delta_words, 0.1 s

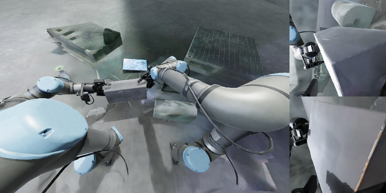R -26 512 367, -79 34 -51, 43 90 -8, 88. L -245 513 344, 93 31 20, -27 94 -20, 88. Camera 775, 1 88 47, 100 -1 0

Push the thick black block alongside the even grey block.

R right 35 up 14 away 6 tipaway 3 cw 1 L right 37 up 14 away 11 tipaway 2 cw 1 close 1
